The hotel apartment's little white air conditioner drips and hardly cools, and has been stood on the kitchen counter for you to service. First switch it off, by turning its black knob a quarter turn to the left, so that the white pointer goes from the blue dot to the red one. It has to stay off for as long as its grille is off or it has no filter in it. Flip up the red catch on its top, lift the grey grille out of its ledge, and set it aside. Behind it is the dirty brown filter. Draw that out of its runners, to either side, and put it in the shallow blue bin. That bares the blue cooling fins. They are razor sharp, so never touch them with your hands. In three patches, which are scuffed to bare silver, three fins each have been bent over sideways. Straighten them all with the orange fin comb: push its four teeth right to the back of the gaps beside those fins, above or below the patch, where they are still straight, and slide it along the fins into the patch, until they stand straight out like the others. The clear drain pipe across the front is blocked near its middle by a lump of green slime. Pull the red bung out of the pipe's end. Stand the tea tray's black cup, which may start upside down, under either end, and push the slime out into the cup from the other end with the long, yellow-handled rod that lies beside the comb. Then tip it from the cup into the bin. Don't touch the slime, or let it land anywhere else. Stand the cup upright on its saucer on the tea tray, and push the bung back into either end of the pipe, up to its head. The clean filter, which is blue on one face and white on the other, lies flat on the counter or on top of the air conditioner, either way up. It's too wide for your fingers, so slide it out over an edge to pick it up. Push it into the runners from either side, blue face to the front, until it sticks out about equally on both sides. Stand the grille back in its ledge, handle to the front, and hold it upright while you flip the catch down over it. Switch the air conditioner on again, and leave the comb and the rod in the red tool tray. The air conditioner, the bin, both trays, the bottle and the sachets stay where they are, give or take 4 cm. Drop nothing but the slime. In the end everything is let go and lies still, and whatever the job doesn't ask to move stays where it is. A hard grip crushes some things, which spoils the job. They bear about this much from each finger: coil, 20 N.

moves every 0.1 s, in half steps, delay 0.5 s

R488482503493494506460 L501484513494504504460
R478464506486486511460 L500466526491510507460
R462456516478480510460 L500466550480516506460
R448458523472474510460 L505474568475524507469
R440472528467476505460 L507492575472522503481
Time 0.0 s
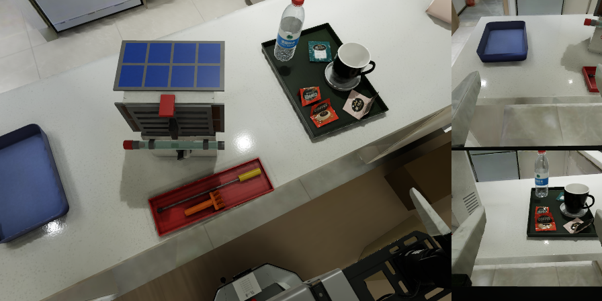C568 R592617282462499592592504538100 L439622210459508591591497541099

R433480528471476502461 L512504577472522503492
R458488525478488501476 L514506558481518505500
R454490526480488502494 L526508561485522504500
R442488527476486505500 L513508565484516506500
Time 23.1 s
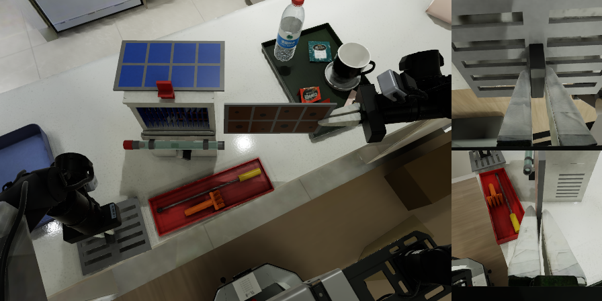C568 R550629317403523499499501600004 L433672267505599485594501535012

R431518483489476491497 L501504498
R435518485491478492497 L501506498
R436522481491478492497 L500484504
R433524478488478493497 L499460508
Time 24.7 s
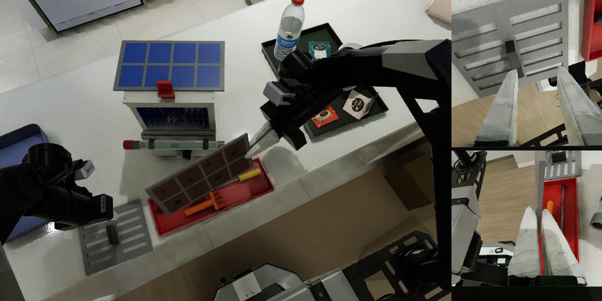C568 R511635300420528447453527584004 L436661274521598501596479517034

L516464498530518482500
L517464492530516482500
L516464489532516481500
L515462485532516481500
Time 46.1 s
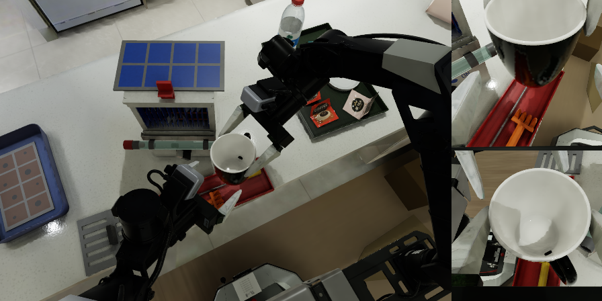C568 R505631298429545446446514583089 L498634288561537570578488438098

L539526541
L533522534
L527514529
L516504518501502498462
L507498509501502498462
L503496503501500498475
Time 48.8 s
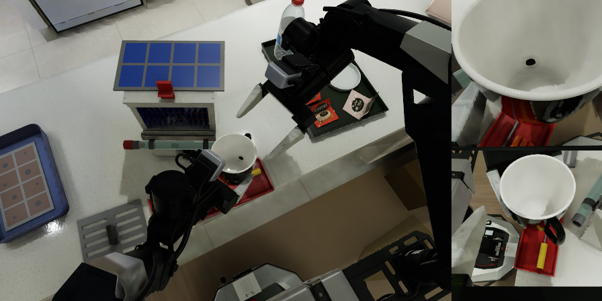C568 R515625306429546446446514583099 L505641297562537569577489437083

R473522482509496489474 L444506484499494506490
R469530482512500483488 L439522480497496507490
R462532477514498482500 L430526476499496508490
R473518477509496489500 L445520485498496504490
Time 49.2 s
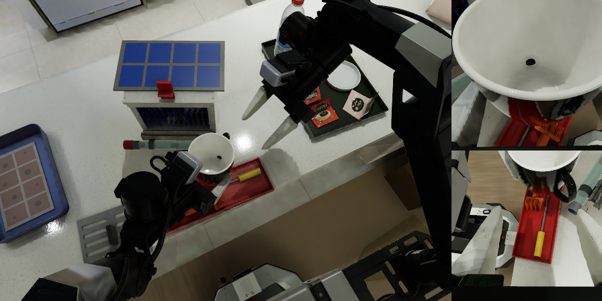C568 R514628307434555448447515584061 L493638296557539572579496439083

R479518478507498488500 L450530489497496501490
R478524475512500483500 L448542490498496499490
R472530468512500481500 L441560490496496500490
R479518467507498488500 L452560490491494500490
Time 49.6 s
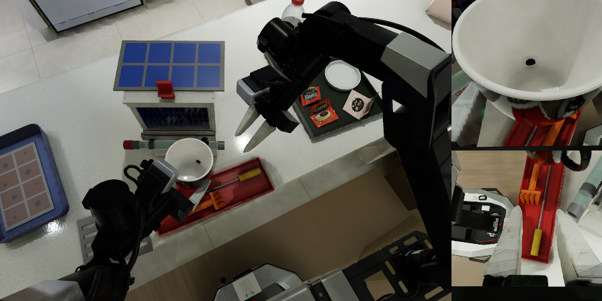C568 R508634305441565453448514584029 L482638293554540574580501441083

R481520470509498489500 L455558489490496498490
R478524471513502484500 L448554488493496495490
R473528462516502483500 L440564487493494495490
R480520465511498490500 L451558487490494498490
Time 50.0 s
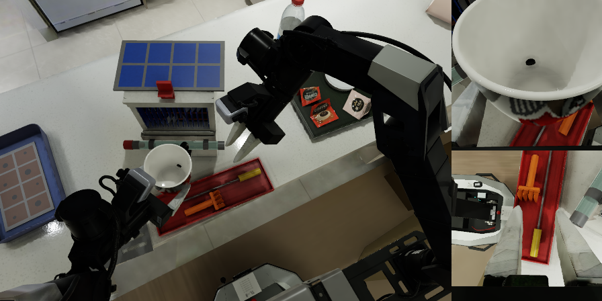C568 R504639301449575458450514585028 L472641292552538576582503442083

R482528470509500489500 L454554486491494496490
R483542475513506484500 L445546487493494495490
R479550469514504482500 L434554486493494495490
R486540468507500488500 L447550488492492494490
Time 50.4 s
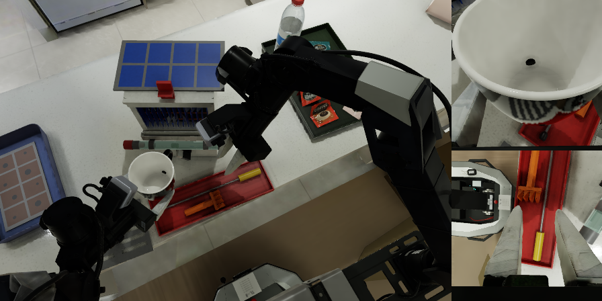C568 R499643296456583465452511587028 L463648291551538577583501445083

R491548481507502488500 L459542508498494495490
R496556489509506484500 L465536524504496495490
R497556488506504485500 L468538529504496495490
R498550484504502486500 L472538520502496495490
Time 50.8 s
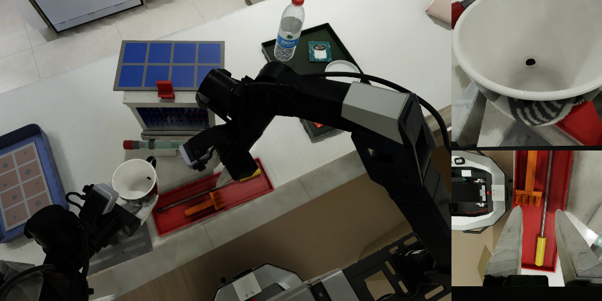C568 R495649291463589475456507589028 L452655289549539578585499448083

R500538491504502491500 L478532515
R497528492505502493500 L484526511502498496490
R497522492504502495500 L487524510503500497490
R496520489504502495500 L488526508
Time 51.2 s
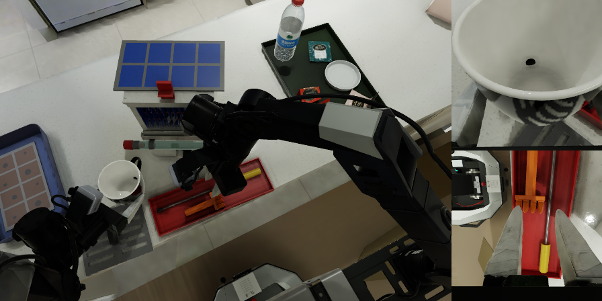C568 R493657288470594482459504591028 L444660292546536581587498451083

R498518490504502495500 L491526507499498497490
R500518491504500495500 L492522508501498498490
R499518493504502495500 L491522505
R499518493 L489524504501500498490
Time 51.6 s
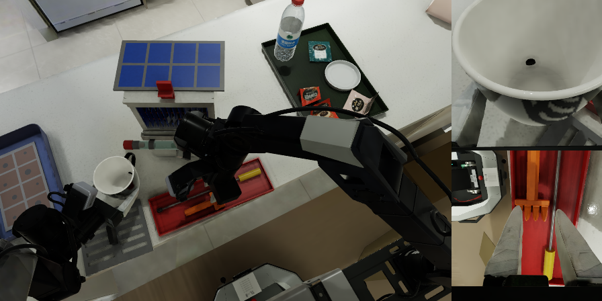C568 R492663287475596486461503592028 L440663295545532583588499453083

R501514494 L493520501
R502508495 L498518499
R503506497 L502516496
R503506497 L502514496
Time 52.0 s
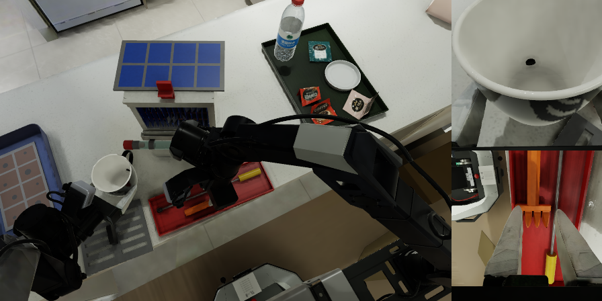C568 R491665286476597490462501593028 L438665298545530584588500453083

R503504497 L502516496
R503504497 L502514496
L502512496
L501506498
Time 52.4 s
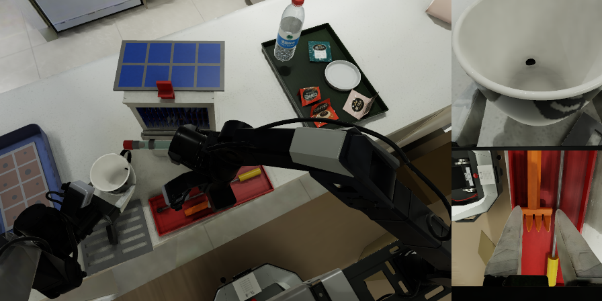C568 R491667285477597490463500593028 L437666298545528585588501453083

L501504498
L501504498
hold
hold
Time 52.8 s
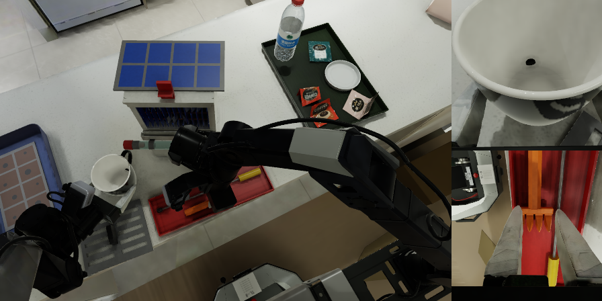C568 R491667285477597490463501593028 L437667298545529585588500453083

hold
hold
R493518497 L510504517
R485536494 L522508534
R488546493 L524508545499500502490
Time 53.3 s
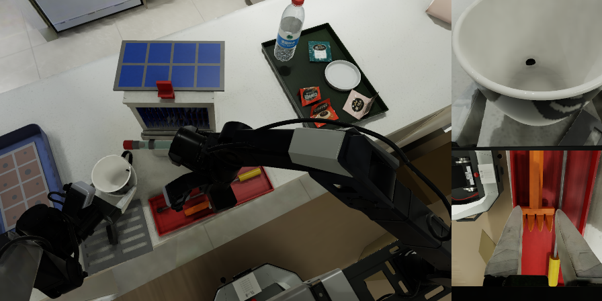C568 R492667285478597490463501593028 L437668298545529584588499453083

R492546492 L534508547
R493538495 L527504549
R493536497 L523504547
R496522498501500498472 L518508534
R500510500501500498472 L511512520
R500500500500500500485 L505510509499500502517
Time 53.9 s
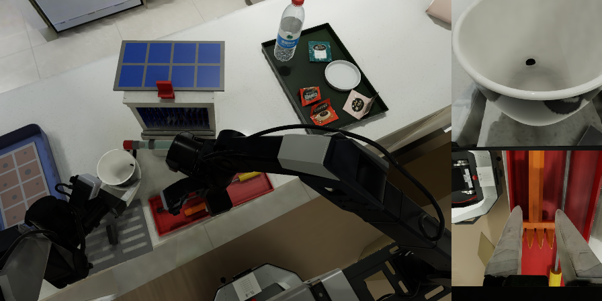C568 R489673284477597490463501593028 L439669303544530584589498454083

R500500500500500500487 L503506503497498501517
R500500500500500500487 L504506502497500501514
R500500500500500500487 L503508499
L503508499
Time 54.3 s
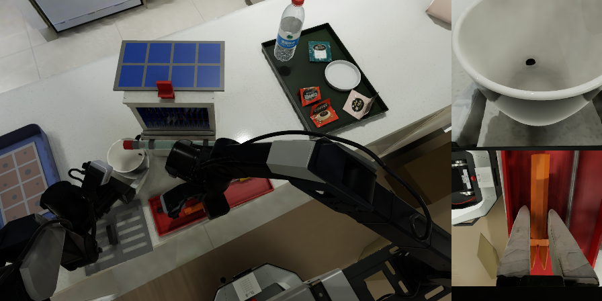C568 R488679284478597491463501593015 L443671311545530584588499453083

L501508498
L503506499
R505472504 L487498475
R510444511 L473488451
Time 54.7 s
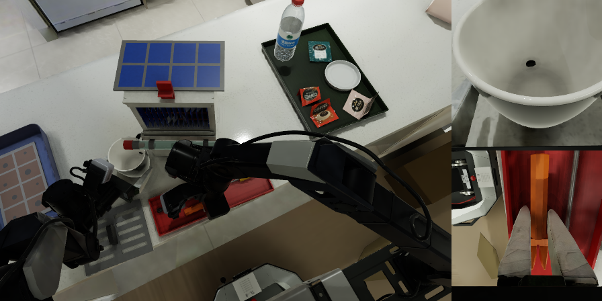C568 R488679284478597491463500593014 L443670312545529585588500453098

R510430513500496504490 L465480435
R502424512500490511490 L454470434
R501452507499492508490 L471478457
R500464509500486509490 L501476457498500499500
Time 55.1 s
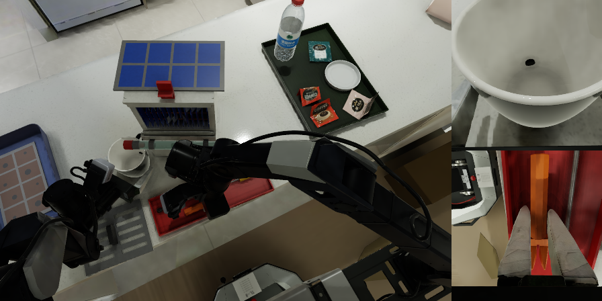C568 R489679283479597491463501593014 L444671311545530584588500453098

R500464509500476511490 L525470448497504501500
R502470510498480510490 L529468454497506501500
R503466514500484511490 L540470463497508501460
R509468515500480511490 L555472465498508504460
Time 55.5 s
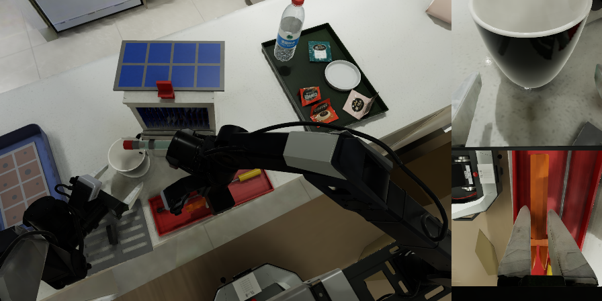C568 R490668284477597489459500591014 L438668301545530584588499453098

R512466516500478511490 L569470462496510505460
R507476514501488507490 L545478476498506504466
R502474512500490509490 L540476474500506504478
R499470506501482513490 L546476464499506506490
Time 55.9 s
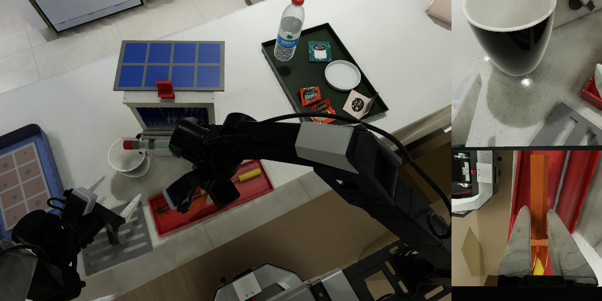C568 R491663285474595485446498584014 L440664292546532583587499451092

R499462506500480515490 L557468455499508508500
R500464509501486513490 L562464453501510507500
R501470507500488509490 L558466451501508507500
R500472504502488510490 L555468450501508507500
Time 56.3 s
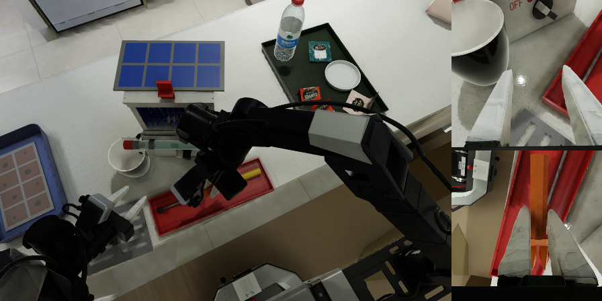C568 R492659287471594482436495577014 L451660287550535579584500446038

R498482505501494507490 L558466471505510504500
R498490504 L557468494507508503500
R501496503 L552474505508506501500
R501496503 L542476503506506501500
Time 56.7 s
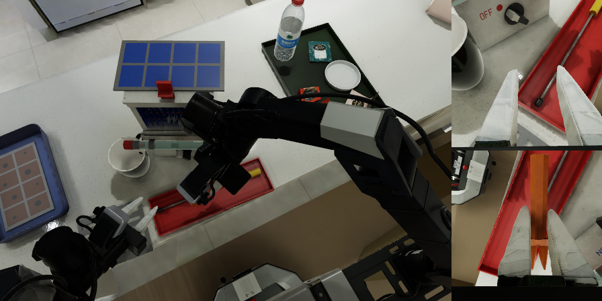C568 R492653287466591477428490568014 L461655279552538577582504443033

R501496503 L527482503505504502500
R499496502 L522484501504502502500
R499496502 L520486498504502500500
L519486495
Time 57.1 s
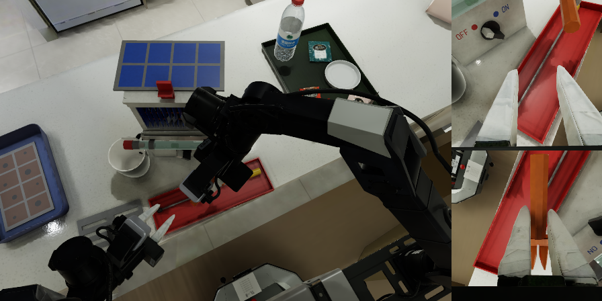C568 R492651288464590477425487565014 L471650275554538575579509439033

L515488496503502499500
L515492496
L515490496502502501500
L516490494
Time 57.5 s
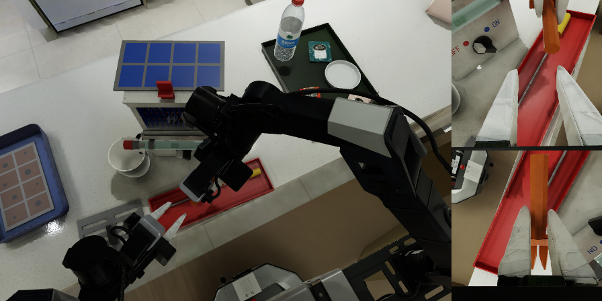C568 R492651288464590477425487565014 L477647276556536575577511437033

L511490496
L504496495
L499498497
hold
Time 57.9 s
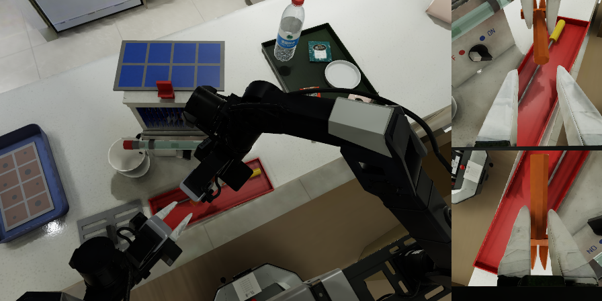C568 R492651288464590477425487565015 L480646275557535574576512436033

hold
hold
hold
L512508518499502502500
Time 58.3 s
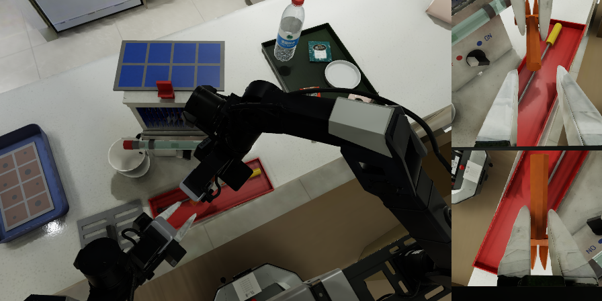C568 R492651288464590477425487565015 L482645275557535574575513436033

L525518537498502505500
L532520542
L530524535
L517518521497502501468
L508514508497500501468
L501508503498500499481
L502510501498500499486
L502510501498500499486
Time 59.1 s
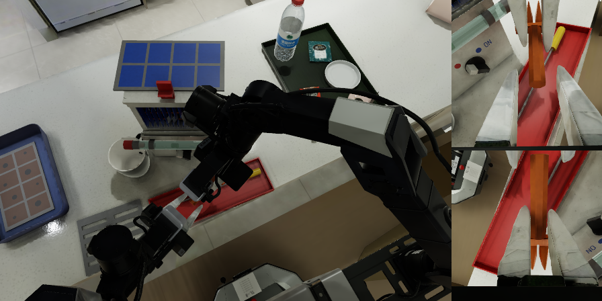C568 R492651288464590477425487565015 L485646280557536574575515435033

L502510501497500501486
R500500500500500500516 L500508500
R500500500500500500516 L500506500
R500500500500500500513 L500506500
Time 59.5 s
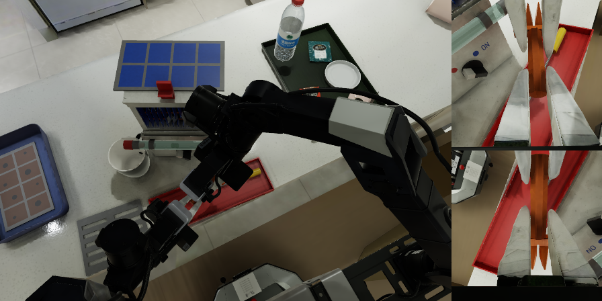C568 R492651288464590477425487565015 L487647282557536574575515435015

hold
L501496503
L501496503
hold
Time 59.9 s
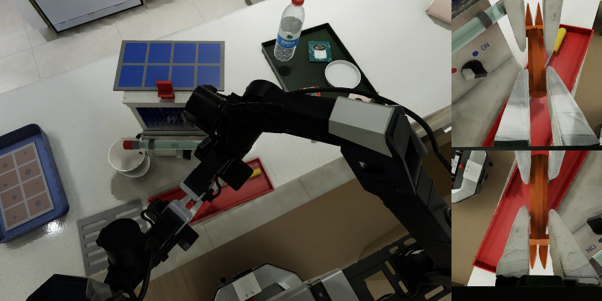C568 R492651288464590477425487565022 L487648282557537573575514435015

R510478507
R519454512
R526442520497502501500
R528440525494504504500
R532488531487512505500 L499492506499490497490
R533530534480520506500 L500484515497480497490
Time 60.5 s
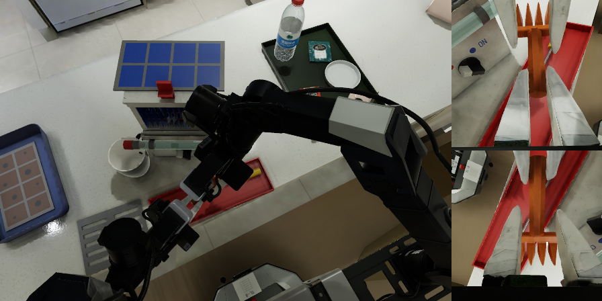C568 R492650288464590477425487565029 L487649282557538573575514435015

R545554533478522506500 L504470515499474493490
R551556529478522506500 L505454513501468492490
R552554527481524509500 L504448511504466491490
R552556527480526511500 L505448509504466491490
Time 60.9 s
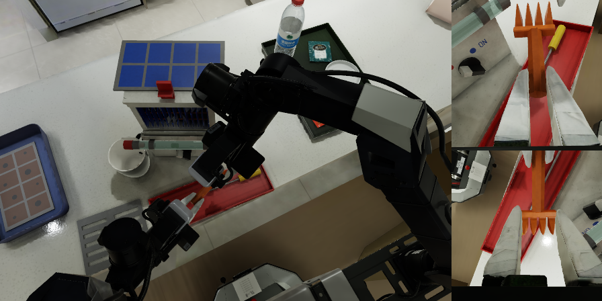C568 R497640291462589474427488567029 L487649282556538574576513436015

R552570521478522510500 L500454515506466492490
R547576518480520511500 L504466517503470493490
R535560511486516507500 L505480513501480494490
R539556510488516508500 L503482512501478494490
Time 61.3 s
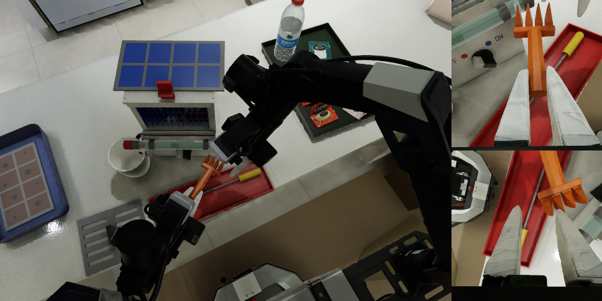C568 R502647298450581469437491578030 L487646285540539583588509453015

R539552510489516510500 L497484512501472492490
R538546508488514508500 L503486508502480495490
R536536503489514506500 L504490515502484496490
R533526499491512507500 L499494523500482496490
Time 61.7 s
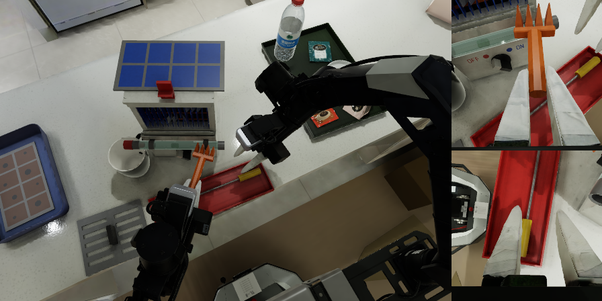C568 R510658303438572468450495587030 L486640288521537590597505475015

R530522496493508506500 L499498522500486496490
R519514495495504502500 L502502520499494497490
R509508495 L500506520
R503504497 L498506519
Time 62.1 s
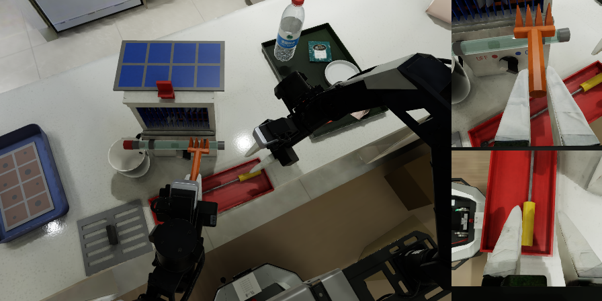C568 R516665305430565470459498591030 L485638290508536593600502491015

R503504497 L497506516
R503504497 L497506516
R503504497 L495504515
L496504514
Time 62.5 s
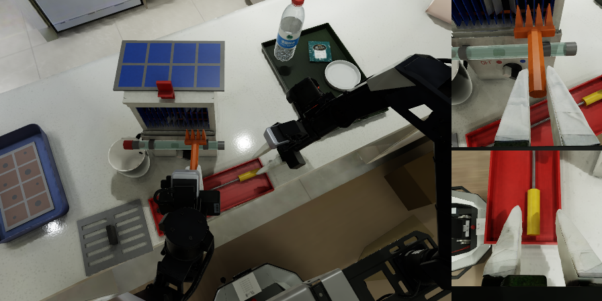C568 R520668305427562471463500593030 L485636294501535594600500499015

L498504510
L498506504
L497506501
L498506499
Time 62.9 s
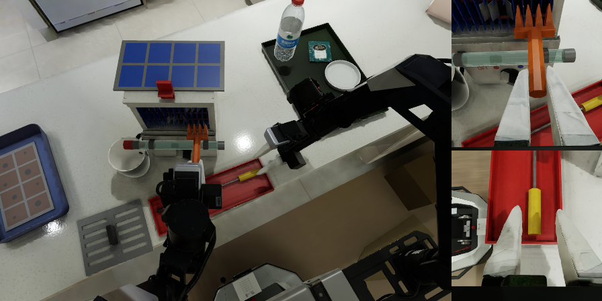C568 R520668305427562471463500593030 L486636297502535594600499498015

L498508499
L498506499
L498506499
L498504499
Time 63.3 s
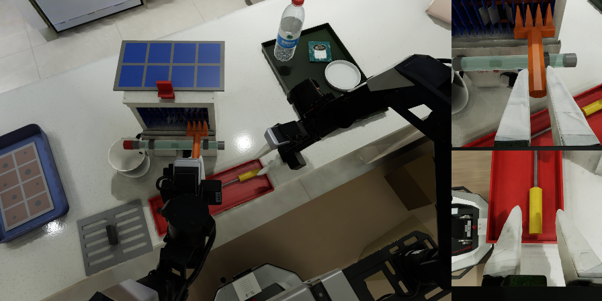C568 R521668305427562471463500593030 L486636299502535594600499499015

hold
hold
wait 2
L500498511504500502490
L499496522506500501490
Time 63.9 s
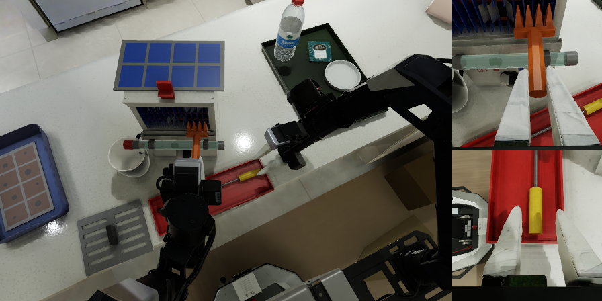C568 R521668305427562471463501593030 L486637299502535594600499498015

L500498526507500499490
L501496527509500500490
L501494527509500500490
L501494527507498499490
L499496517
L500496509
L499486506
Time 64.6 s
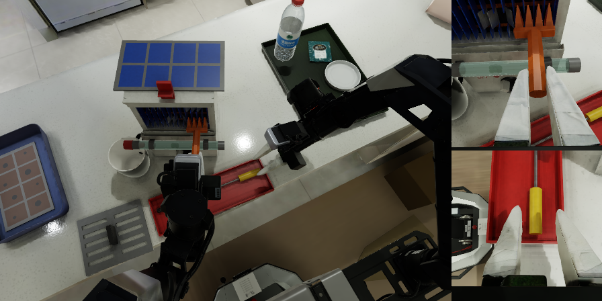C568 R521668305427562471463501593030 L486637302502532595600500498015

L499474506
L499466506
L500460504
L501452503510500498490
